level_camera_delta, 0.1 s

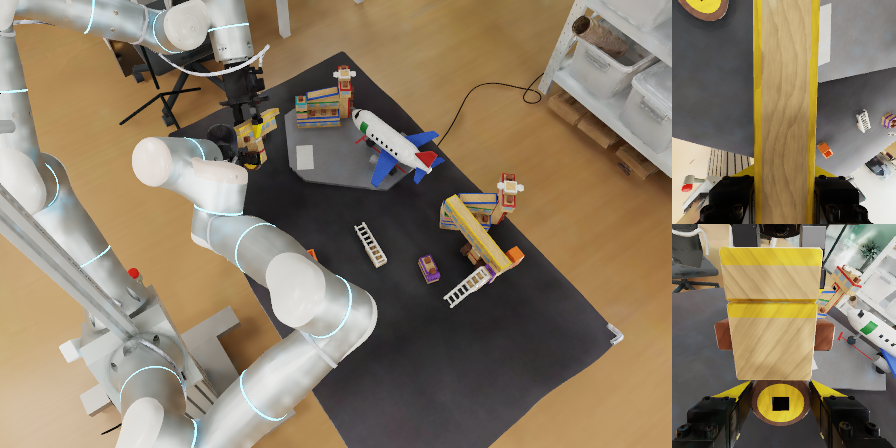R -222 1117 836, 38 73 57, 92 -35 -17, 51. L -223 1087 901, 15 75 -65, 92 -35 -18, 31. Camera 1260, 0 87 50, 100 0 0

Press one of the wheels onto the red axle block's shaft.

R498499500503500500460 L500500500500500500469
